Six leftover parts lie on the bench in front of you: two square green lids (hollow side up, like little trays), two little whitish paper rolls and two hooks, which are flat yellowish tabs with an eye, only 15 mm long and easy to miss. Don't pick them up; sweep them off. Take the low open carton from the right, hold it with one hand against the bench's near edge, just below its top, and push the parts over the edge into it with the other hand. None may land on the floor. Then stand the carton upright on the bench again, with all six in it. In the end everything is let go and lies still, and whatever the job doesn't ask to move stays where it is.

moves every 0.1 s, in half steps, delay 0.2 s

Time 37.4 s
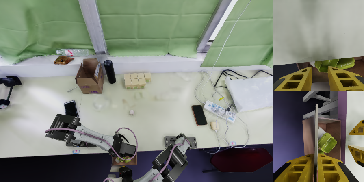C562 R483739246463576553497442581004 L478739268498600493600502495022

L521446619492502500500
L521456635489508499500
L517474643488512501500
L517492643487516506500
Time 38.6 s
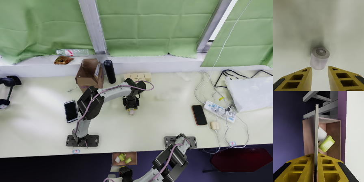C562 R483739246463576553497442581004 L497731337502598480600499505022

L487494499490508507500
L487494489491506507500
L488496487493504504500
L490496488495502504500
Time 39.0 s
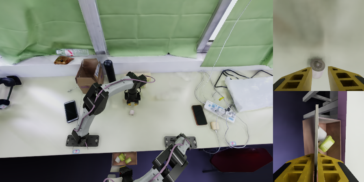C562 R483739246463576553497442581004 L498730343500597477600500501022

L493498491
L493498491
L494498493
L496498495
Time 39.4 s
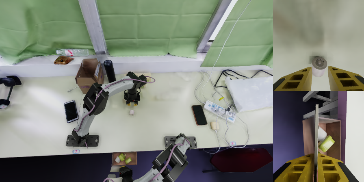C562 R483739246463576553497442581004 L497730342499597475600501500022

L499498496
hold
hold
hold
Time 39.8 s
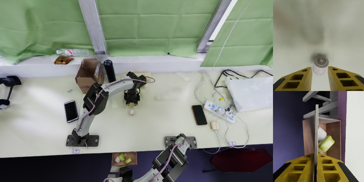C562 R483739246463576553497442581004 L496730342498597474600502500022

hold
L500506500504500499500
L500514500510500499500
L501532502521500500500
L501542504533500499500
L510532497538500496500
L517514493539498491500
